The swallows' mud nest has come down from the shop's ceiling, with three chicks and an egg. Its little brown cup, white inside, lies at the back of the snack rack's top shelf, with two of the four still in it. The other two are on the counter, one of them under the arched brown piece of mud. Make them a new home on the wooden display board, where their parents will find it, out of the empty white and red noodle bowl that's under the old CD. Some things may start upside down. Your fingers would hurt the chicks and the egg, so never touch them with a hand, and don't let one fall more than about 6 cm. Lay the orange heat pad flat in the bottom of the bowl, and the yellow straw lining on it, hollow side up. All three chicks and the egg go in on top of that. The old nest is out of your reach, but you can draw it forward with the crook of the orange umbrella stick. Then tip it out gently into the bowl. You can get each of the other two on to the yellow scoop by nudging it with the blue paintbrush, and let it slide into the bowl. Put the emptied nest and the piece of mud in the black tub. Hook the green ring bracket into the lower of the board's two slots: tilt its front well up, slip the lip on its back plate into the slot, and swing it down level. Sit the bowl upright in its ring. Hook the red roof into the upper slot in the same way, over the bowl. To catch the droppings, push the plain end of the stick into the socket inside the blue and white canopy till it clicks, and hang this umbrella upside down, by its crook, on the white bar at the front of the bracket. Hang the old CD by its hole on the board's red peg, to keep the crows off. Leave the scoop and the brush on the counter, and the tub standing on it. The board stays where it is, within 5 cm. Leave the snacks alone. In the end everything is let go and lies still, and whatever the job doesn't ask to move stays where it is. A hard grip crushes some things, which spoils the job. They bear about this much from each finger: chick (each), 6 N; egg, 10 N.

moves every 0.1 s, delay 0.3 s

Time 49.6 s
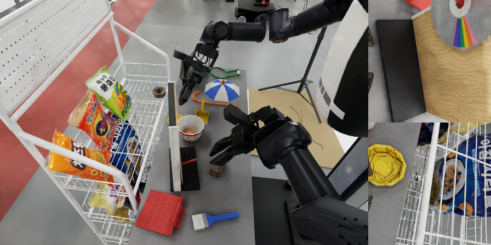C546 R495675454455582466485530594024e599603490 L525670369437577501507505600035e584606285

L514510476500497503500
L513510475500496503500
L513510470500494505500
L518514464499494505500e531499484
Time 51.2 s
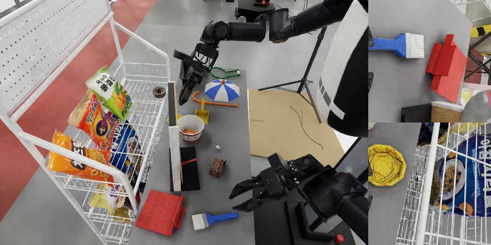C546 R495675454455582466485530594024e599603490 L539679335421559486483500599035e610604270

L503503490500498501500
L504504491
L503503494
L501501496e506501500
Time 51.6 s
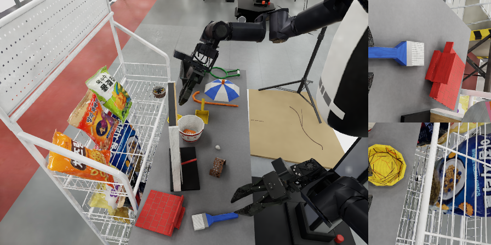C546 R495675454455582466485530594024e599603490 L540680332420558485481500598035e612604269

L501501498e506501500
L501500498
hold
hold
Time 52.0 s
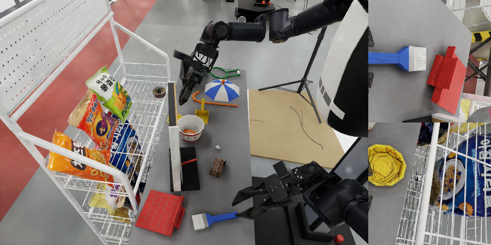C546 R495675454455582466485530594024e598603489 L540680330420558484481500598035e613604269

hold
R495508497499501500500
R491516493
R492520491
R492516493
R493512496
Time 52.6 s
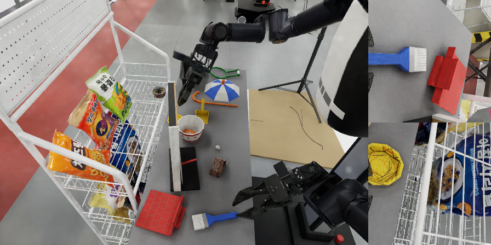C546 R493678453454582466485531594024e597604488 L541680330420558484481500598035e614604269

R495510497
R497507498
R498506498
R497505498
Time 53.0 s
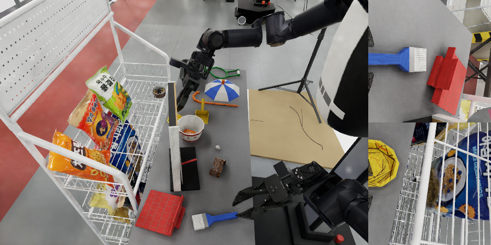C546 R490684450454582466485531594024e594605484 L541680330420558484481500598035e614604269

R497506498
R496506498
R497506498
R498504499500501499476
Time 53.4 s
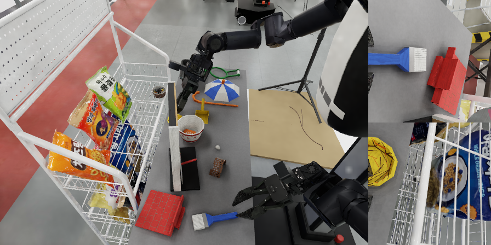C546 R489686449454582466485531594024e593605483 L541680330420558484481500598035e614604269

R500502500500501499476
R500500500500500500483
hold
hold
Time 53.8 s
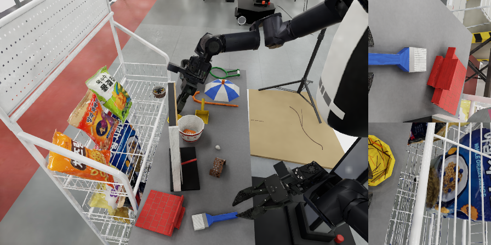C546 R488688449455582466486531594004e592605481 L541680330420558484481500598035e614604269

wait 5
R500488500
R500476500
R498457501
R497444501
R502446489506497503497
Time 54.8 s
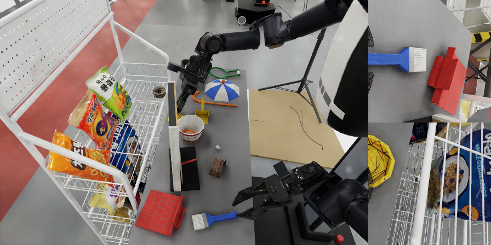C546 R488684448455583466486531594004e592604482 L541680330420558484481500598035e614604269

R509455477511494504497
R516474464512491504497
R517487465513491505497
R514495474509493503497e502502499
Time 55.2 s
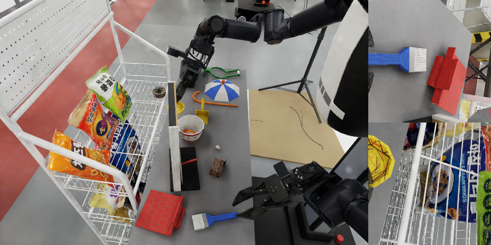C546 R491665445455585472483523596004e592603484 L541680330420558484481500598035e614604269

R512496476508494502497e499497502
R510498485510496502497
R511498478507495502497
R509499483506495502497
